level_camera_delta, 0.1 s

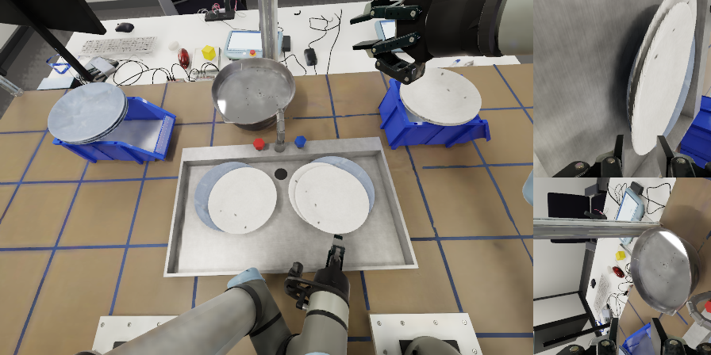R 130 205 324, -45 54 71, 28 84 -46, 31. L 152 593 70, 33 59 73, 7 -79 61, 31. Camera 687, -5 91 41, 100 6 0

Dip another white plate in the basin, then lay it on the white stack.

R500500500500500500499 L502502501500500500501
